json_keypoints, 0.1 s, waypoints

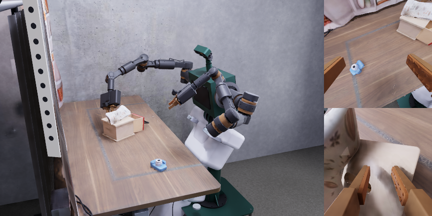R 668 -75 134, 20 62 -75, 65 -66 -37, 25. L 408 297 291, 73 -24 -64, -37 -92 -8, 72. Camera 963 1674 817, -32 -88 -34, -94 34 0
{"right": {"points": [644.1, -149.8, 224.6, 653.7, -60.1, 142.4, 682.7, -89.6, 125.7]}, "left": {"points": [320.1, 325.2, 368.0, 390.5, 254.2, 287.2, 424.9, 339.2, 294.8]}}

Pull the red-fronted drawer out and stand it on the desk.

{"right": {"points": [644.1, -149.8, 224.6, 654.0, -60.4, 142.2, 682.4, -89.3, 125.8]}, "left": {"points": [370.6, 207.4, 346.1, 402.4, 133.0, 246.3, 459.3, 204.9, 253.2]}}
